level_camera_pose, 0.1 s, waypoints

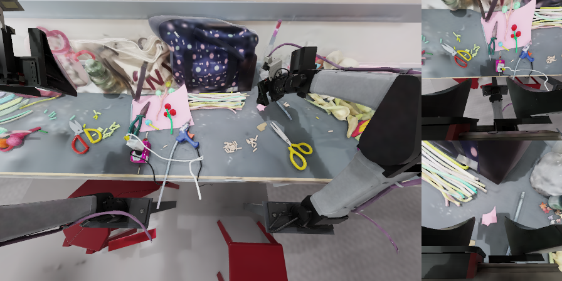R 245 486 434, -37 73 58, 82 -4 57, 74. L -371 232 232, 2 87 49, 100 -1 -2, 87. Camera 549, -1 92 40, 100 1 0
R561622359463573558582496557074 L407558308502587549600499498087

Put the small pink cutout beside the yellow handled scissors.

R563625357463572559582495557074
